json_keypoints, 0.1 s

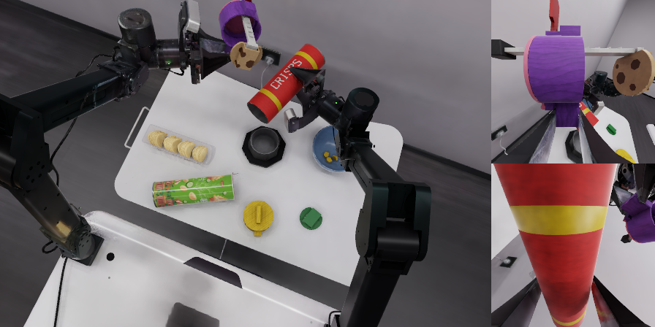R 526 -28 196, 44 89 -13, 0 14 99, 68. L 475 114 304, 46 -88 -10, -85 -47 26, 31. Camera 75 -68 912, 28 10 -95, 34 -94 0
{"right": {"points": [472.5, -134.5, 211.1, 525.6, -34.2, 152.3, 525.8, -21.8, 239.6]}, "left": {"points": [419.6, 219.8, 315.2, 453.0, 101.9, 310.2, 496.0, 125.7, 296.9]}}

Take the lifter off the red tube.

{"right": {"points": [473.3, -104.5, 199.6, 524.6, 0.0, 161.9, 530.7, 3.1, 209.2]}, "left": {"points": [418.7, 219.7, 317.4, 464.4, 108.6, 309.1, 481.4, 117.8, 303.9]}}
